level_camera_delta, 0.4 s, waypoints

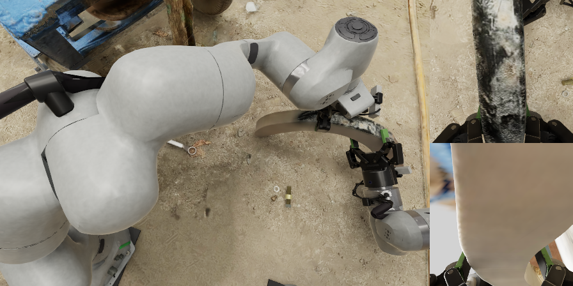R 465 668 262, -13 -19 97, -42 90 12, 87. L 318 649 291, 23 97 -7, -24 -1 -97, 47. Camera 838, 0 95 32, 100 0 0

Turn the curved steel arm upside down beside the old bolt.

R498504505497499501460 L500500500500500500460
